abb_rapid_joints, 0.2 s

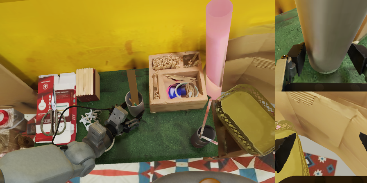R joints -101 45 55 126 46 -36 -6, 405 -337 136, 76 21 -62, 25 -97 -2, 92. L joints 151 17 -55 -106 -67 -35 -10, 398 253 37, 69 -52 -50, -60 -80 1, 58. Camera 149 182 873, 34 8 -94, 3 -100 -7
T_ROB_R: MoveAbsJ [-101.4,44.8,54.9,125.8,46.3,-36.3,-6.1], vmax, fine, tool0;
T_ROB_R: g_MoveTo 92.2;
T_ROB_L: MoveAbsJ [151.2,16.9,-55.0,-105.5,-66.6,-34.7,-9.5], vmax, fine, tool0;
T_ROB_L: g_MoveTo 58.2;

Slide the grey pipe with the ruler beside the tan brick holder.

T_ROB_L: MoveAbsJ [151.3,20.0,-57.1,-102.2,-70.7,-34.4,-6.7], vmax, fine, tool0;
T_ROB_L: g_MoveTo 54.4;
